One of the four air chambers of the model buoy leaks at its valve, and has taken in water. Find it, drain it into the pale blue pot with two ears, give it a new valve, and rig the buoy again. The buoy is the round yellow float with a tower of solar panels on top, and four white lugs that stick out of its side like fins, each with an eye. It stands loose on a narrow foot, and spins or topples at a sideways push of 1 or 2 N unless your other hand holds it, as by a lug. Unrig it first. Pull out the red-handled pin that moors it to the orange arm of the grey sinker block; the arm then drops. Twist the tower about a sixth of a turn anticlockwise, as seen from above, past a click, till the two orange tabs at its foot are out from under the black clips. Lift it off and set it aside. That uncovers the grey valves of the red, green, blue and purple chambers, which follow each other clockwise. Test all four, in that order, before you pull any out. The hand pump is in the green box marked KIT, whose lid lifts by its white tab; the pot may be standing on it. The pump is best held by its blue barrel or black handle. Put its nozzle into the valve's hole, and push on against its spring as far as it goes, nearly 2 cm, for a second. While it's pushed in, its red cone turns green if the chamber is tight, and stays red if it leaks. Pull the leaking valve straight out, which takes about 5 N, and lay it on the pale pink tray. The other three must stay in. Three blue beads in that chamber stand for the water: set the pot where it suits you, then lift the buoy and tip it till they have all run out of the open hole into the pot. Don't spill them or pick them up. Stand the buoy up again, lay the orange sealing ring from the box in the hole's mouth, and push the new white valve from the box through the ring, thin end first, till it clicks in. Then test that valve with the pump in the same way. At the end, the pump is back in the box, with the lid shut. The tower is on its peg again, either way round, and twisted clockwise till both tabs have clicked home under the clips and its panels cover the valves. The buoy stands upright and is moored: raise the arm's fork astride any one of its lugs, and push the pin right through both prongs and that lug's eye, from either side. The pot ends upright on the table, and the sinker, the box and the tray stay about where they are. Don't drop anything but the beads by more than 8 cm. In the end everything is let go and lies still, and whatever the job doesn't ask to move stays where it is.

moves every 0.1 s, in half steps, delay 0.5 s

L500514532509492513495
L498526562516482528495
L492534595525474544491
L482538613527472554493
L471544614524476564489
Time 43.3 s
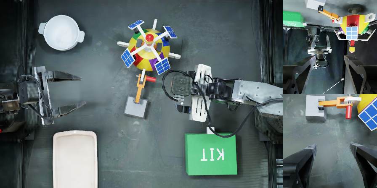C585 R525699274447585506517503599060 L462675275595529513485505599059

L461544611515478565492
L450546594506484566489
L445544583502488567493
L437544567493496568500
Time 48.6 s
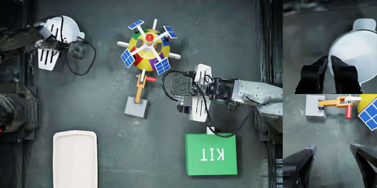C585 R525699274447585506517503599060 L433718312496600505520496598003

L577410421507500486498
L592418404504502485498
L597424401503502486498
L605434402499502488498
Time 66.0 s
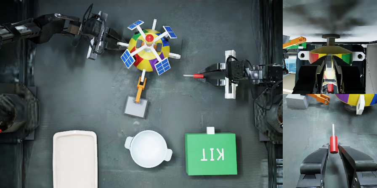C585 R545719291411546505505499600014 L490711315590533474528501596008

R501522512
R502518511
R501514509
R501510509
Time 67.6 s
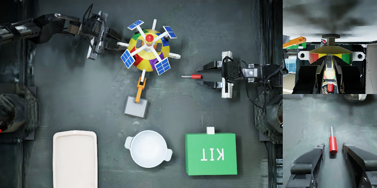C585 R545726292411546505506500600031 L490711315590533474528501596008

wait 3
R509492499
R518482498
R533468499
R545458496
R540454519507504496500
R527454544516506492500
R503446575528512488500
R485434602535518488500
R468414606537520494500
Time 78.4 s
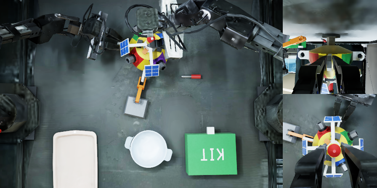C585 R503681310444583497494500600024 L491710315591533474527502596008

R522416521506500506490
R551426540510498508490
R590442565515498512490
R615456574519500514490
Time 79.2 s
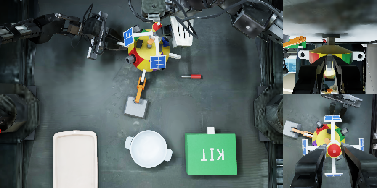C585 R509666315445584499493497600024 L490710315591533474528501596008

R607576541496502501490
R603586534493504500490
R595592523490504500490
R588602513486504500490
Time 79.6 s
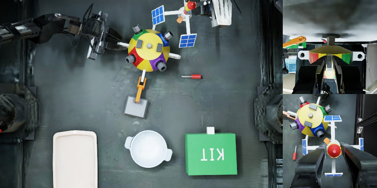C585 R534669330443582505492488599024 L490710315591533474528501596008

R568598507487504502490
R547592502489504502490
R519570499493502504490
R502556499
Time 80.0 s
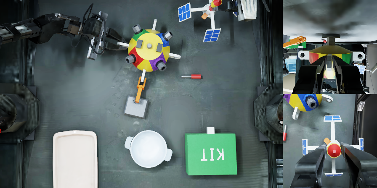C585 R553685337445584503493491599024 L490710315591533474528501596008

R494536499
R496522501
R496518501
R496516501
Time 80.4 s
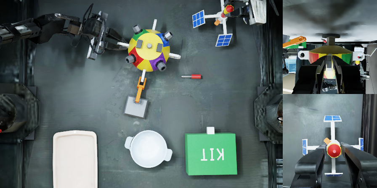C585 R564700338446584499494497600024 L490710315591533474528501596008

R496516501
R496512501
R497514499
R496512498
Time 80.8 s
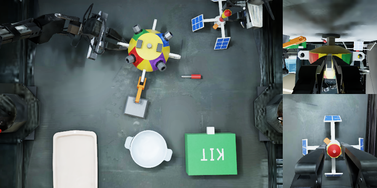C585 R564706338445584498494498600024 L490710315591533474528501596008

R497510499
R496510498
R498508497499498498523
R495506496500498500523
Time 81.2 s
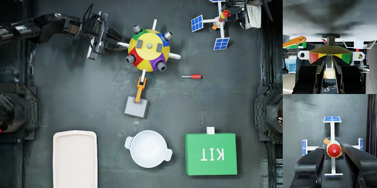C585 R564708338445583499495498600024 L490710315591533474528501596008

R497508495498498501520
R493500497
R496498498
R497496499
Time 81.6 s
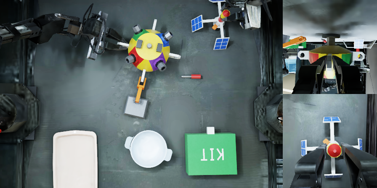C585 R564708338445583499495498600026 L490710315591533474528501596008

hold
hold
hold
hold
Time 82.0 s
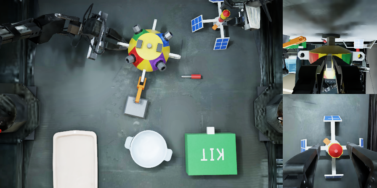C585 R564710338445583499495498600046 L490710315591533474528501596008

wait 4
R504488502 L500500500500500500523
R510476500 L502500499500500500523
R519456504 L500500500500500500517
R530436509
R518424495507492500500 L488496501
R502418477511482502500 L477492506
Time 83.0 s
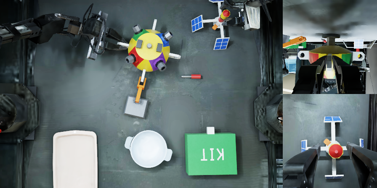C585 R564709337444583498494499600046 L490711315591533474528501596012

R468424442518462505500 L460484508
R443430416524446508500 L446476513
R430450386524434510500 L454454500498516504500
R431466373518432509500 L470438484491534508500
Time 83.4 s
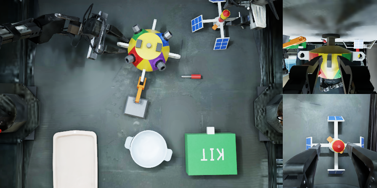C585 R566703336444583496492500600046 L490711315590533473528501596029

R440488365511430509500 L497428471493548522500
R449506361506428508500 L511428466495556532500
R461526360496428505500 L524424467508554543500
R471544360490430500500 L535422462517554546500
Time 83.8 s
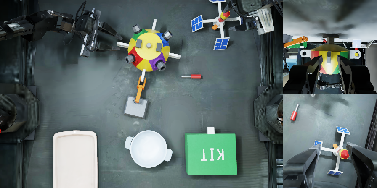C585 R560691325443582491468488594046 L484709317590534472529503596029

R485560363482432495500 L547410466534546547500
R496572365476434492500 L555400470543538546500
R510576368472438490500 L560410479550524548500
R521578370469440487500 L563424486551512550500
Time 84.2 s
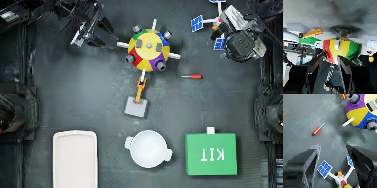C585 R548690296448580469428479566046 L484699312569546445553520583029

R531568385471448486500 L561458497548494550500
R534560397471454486500 L559482508547484548500
R532544425477466487500 L555500513546474544505
R526532446483476490500 L553510517547468541505
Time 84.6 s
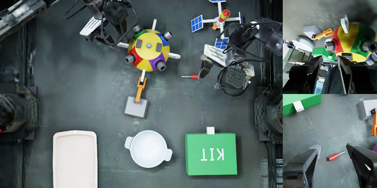C585 R546700271469575442406486532046 L493685307537574444563524574029

R517516472490488492500 L548512514543466531500
R510510486495496496500 L541512511540468524500
R508504494 L530506509531476513500
R505504497 L522498507524482508500
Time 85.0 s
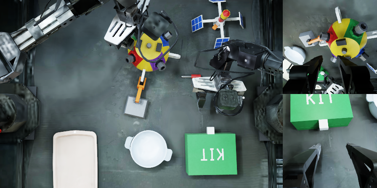C585 R552710252493566425400495505046 L502683307512594469548522585031

R506504498 L513492505514490503500
R505504497 L508488502509496499500
R504504499 L507486500505500497500
L507486500504500495500
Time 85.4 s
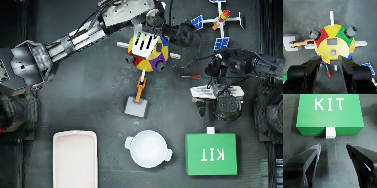C585 R553712248498563423400497500046 L508688310498599490529510595033

L506484498504500495500
L508484497504500495500
L504484499
L504486499
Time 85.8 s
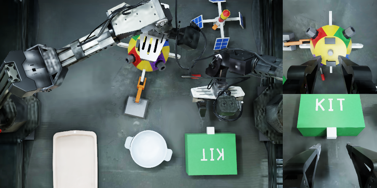C585 R554712248499563422400498500046 L509689311494600496523505597033

L503488501
L500492500
L500494500
L500492500
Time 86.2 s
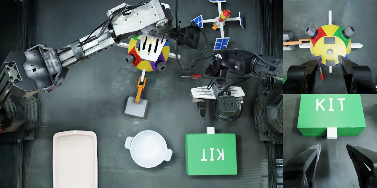C585 R554712248499563422400498500046 L510689311495600497523504597033

L500494500
L499494498
L499494498
hold
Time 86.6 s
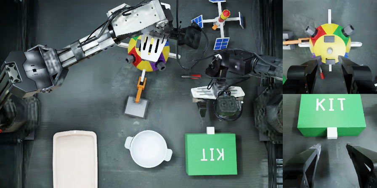C585 R554713248499563422400498500046 L510688311496600498523503597033

hold
hold
hold
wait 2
L500504500
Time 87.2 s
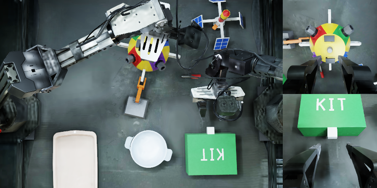C585 R554713248499563422400498500046 L510687311496600498523503597033

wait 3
R500508486 L500518500
R501520473497500499500 L499534503
R501526463 L498542501
R501528463 L498540501
R500522468 L498532501
R499518474 L498526501
R499512481499500498495 L497518502
R498508487500500500495 L497512502
R502506492500500500495 L498506501500500500495
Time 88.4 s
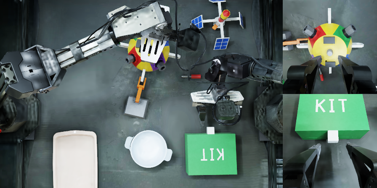C585 R554716244499562422400498500046 L510693311496600498523503597033

R501504494500500500495 L497502499500500500495
R502500496499500498495 L498502501500500500495
R502500496499498498495 L498500501500502500495
R501500497500500500495 L497500502500500500495
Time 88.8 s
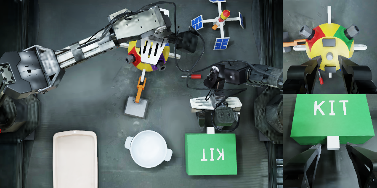C585 R554719240499562422400498500042 L510697311496600498523503597033

R501500497500500500495 L497502502500500500495
R501500497500500500495 L498502501500500500495
R500498500
hold
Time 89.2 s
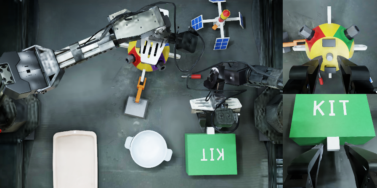C585 R554719240499562422400498500037 L510697311497600498523503597028

hold
hold
hold
R498498501500500500495 L500500500500500500495
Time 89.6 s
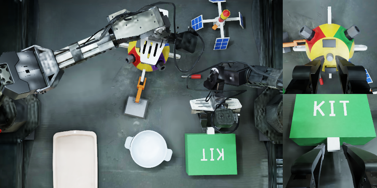C585 R554719239499562422400498500030 L510697311497600498523503597021

R501498502500500500495 L500500500500500500495
R499498503500500500495 L500500500500500500495
R499498503500500500495 L500500500500500500495
R498498501500500500495 L500500500500500500495
R497500502500500500495 L500496500500500500495
R499500503500500500495 L500500500500500500508
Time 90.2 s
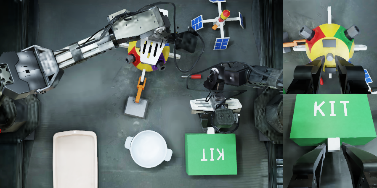C585 R554719239499562421400499500026 L510697311497600498523503597017

R498500501500500500495
R498500501500500500508
hold
hold
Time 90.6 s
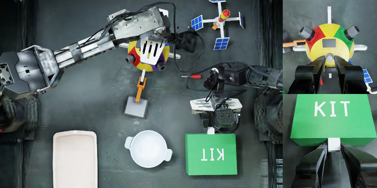C585 R555719239500562421400499499022 L510697311497600498523503597016

hold
hold
hold
hold
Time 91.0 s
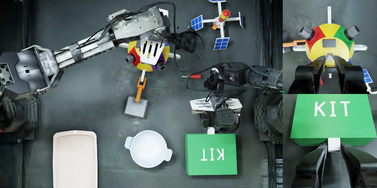C585 R555719239500562421400499499022 L510697311497600498523503597016

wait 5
R501480497 L500486500
R498460494 L500474500
R499436484 L500470500
R500424476502498503500 L504472502
R500422461505498504500 L504484502
R499424452508496504500 L505492504
R499430445512498504500 L504500502500474500500
R499434438515498504500 L504506502500448500500
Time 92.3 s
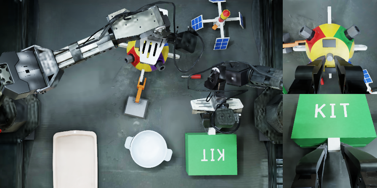C585 R555716239500561421400501500022 L509696310496600498523503597016

R500442432525498505500 L506504501500420500500
R500448428534496504500 L507506503500404500500
R499456423542496505500 L505506504500398500500
R498460422548496506500 L504504507500398500500
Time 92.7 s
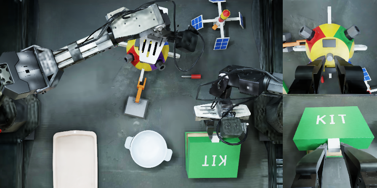C585 R555702232500565424400501501022 L509693310496600498519503598016

R498470419553496507500 L503502508499396498500
R496474418555494506500 L502504511499396498500
R496482416558494507500 L501504509500408500500
R494490417558494507500 L498502511500418500500
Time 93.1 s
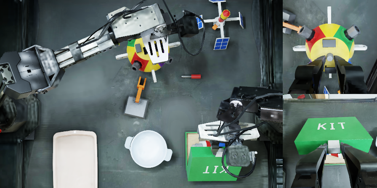C585 R555695223500577436400501502022 L508693311497600497472502596016

R493500418558494507500 L497508507500440500500
R492508416559494506500 L497512507500456500500
R494512427552494506500 L497512507500476500500
R495516436547494505500 L498510508502488499500
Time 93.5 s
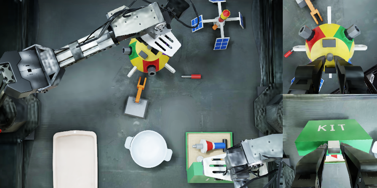C585 R555691211500594465400501503022 L507694311500600497420502560016

R496514455534494504500 L498504508
R496512466524496503500 L498500508
R495504479512498504500 L497500507
R498502489505498504500 L497500507
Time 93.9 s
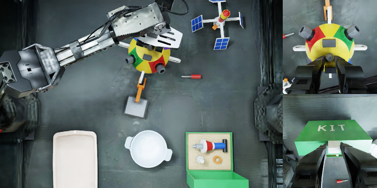C585 R555692199499600500400499502022 L506697311500600496404501529016

R497498495 L497502507
R495496496 L497500507
R497498495499498503520 L497500507
R497496495498498504520 L499498506
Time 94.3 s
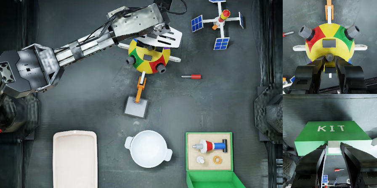C585 R555695192498598520400498501022 L506697311500600497404501527016

R498496497498498501513 L496500505
R499496496 L498500504
R501496497 L499500506
hold
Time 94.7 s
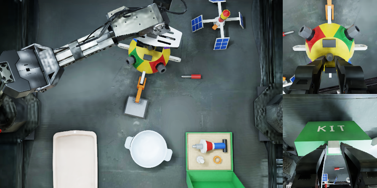C585 R555695192498597522400498500025 L506697311501600497404501526016

L498500504
hold
hold
hold
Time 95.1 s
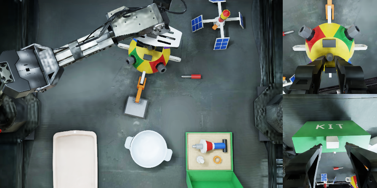C585 R554695191497597522400497500041 L506697311501600497403501526016

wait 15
R499488498
R499476496
R500454490
R502440489
R501444509495522518500
R500458532492542532500
R498472550488554542500
R499490559486556543500
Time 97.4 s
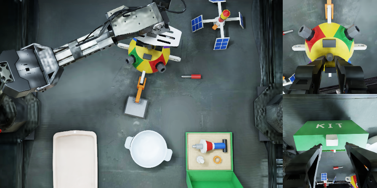C585 R554691191497598522400497501041 L505697311500600497403501526016

R500502560482556541500
R500510560479556541500
R500522560478556539500 L504500495
R501530562475556538500 L503500491
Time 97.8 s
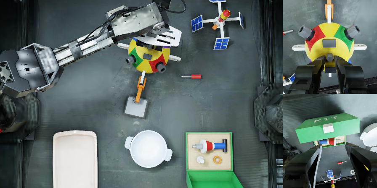C585 R553683193489597519403485517041 L505697312500600497403501526016

R505546562473554538500 L505500489
R507556560470552535500 L504500492
R514574560468550531500 L504498492
R520588561466550528500 L503500493
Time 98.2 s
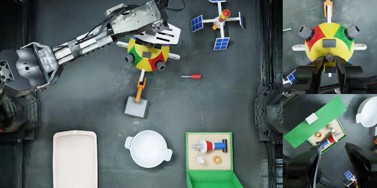C585 R553681204470594514422467553041 L505697313500600498403501525016

R531606561463548520500 L501500494
R541614557461542517500 L501500494
R546610553467534508500
R550604548472528502500
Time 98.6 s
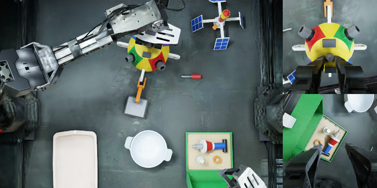C585 R554687215453588510455467583041 L505697313500600498403501525016

R543582539482518498500
R537564530488512496500
R523542520498504497500
R515528514
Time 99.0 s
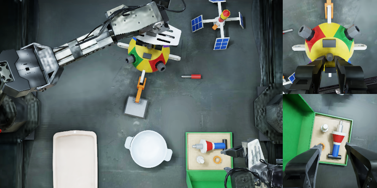C585 R561705226442582502490491599041 L505697312501600497403501525016

R508520509505500497500
R506518508505498497500
R508518509505500497500
R507516510507500496500
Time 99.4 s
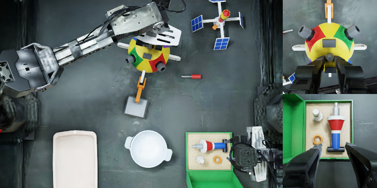C585 R566714231442581497500503600042 L505697312501600497403501525016

R504512507505500497500
R504510507
R502506503
R501504502
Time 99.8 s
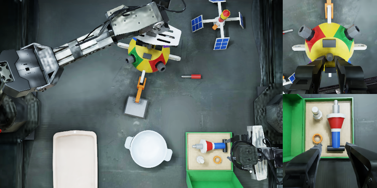C585 R567715230442581497500504600042 L505697312501600497403501525016

hold
hold
hold
R488516501
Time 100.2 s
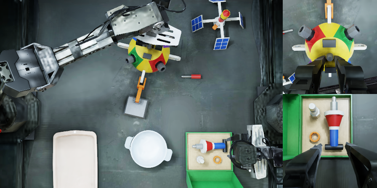C585 R567716232443582499500501600042 L505697312501600497403501525016

R475532502503502501500
R469542504
R469542504
R475536502
R481530503
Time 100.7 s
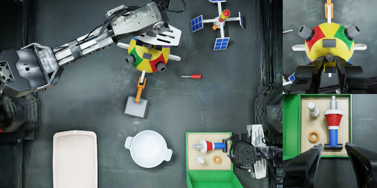C585 R567717231443582499499501600042 L505697312501600497403501525016

R485520503503498501494
R489512502501498502494
R492506503501500502491
R497502502501500502494
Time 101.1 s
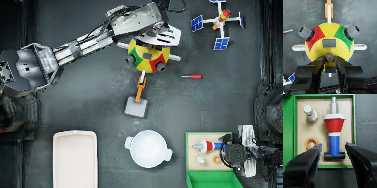C585 R562724231443582500501501600042 L505697312501600497403501525016

R498500504
R498498504
hold
R499498506
